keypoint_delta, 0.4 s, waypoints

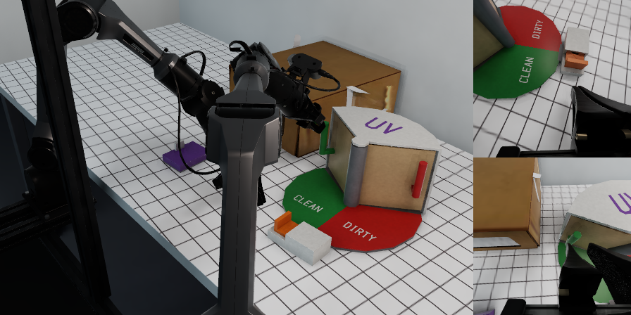R 159 480 901, 59 73 35, 53 -3 -85, 29. L 41 571 764, 47 81 -35, -57 -2 -82, 0. Camera 626, 0 53 85, 100 0 0

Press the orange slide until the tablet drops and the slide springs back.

R500500500497500504502500496 L515503485509493496509493496
